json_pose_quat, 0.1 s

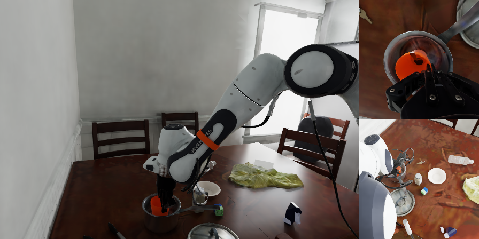R 643 38 83, 11 -6 -99, -90 42 -13, 6. Camera 182 570 602, 59 -77 -22, -79 -62 5
{"arm": {"position": [0.643, 0.038, 0.083], "rotation": [0.030, -0.537, 0.841, -0.056], "gripper": 0.006}}

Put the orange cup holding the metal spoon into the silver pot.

{"arm": {"rotation": [0.030, -0.537, 0.841, -0.055], "gripper": 0.028}}
